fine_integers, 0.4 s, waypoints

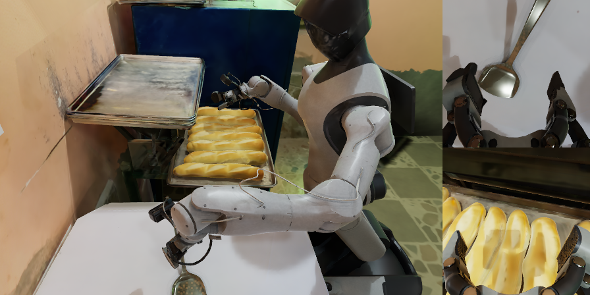R 459 -344 171, 92 26 -28, 27 -96 -2, 121. L 535 439 102, 23 -26 -94, -74 -67 0, 85. Camera 435 916 786, -1 -82 -57, -100 1 0
45851,-34373,17124,-23596,-3021,-17695,12060,53488,43924,10164,27014,-12029,4779,8537

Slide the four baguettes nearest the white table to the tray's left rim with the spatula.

45851,-34373,17124,-23596,-3021,-17695,12060,54649,42409,7591,27567,-12556,3209,5562
